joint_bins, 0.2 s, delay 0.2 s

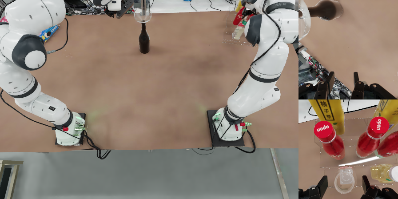R joints 16 23 -37 -109 28 147 -23, 676 -738 229, 34 -9 -94, -22 -97 1, 70. L joints -25 9 -15 -97 24 114 83, 567 183 393, 33 15 -93, -74 65 -16, 40. Camera -304 -4 1158, 37 -1 -93, -3 -100 -1

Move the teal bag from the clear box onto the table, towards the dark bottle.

129 126 127 127 126 128 129 196 132 122 132 118 126 134 124 117
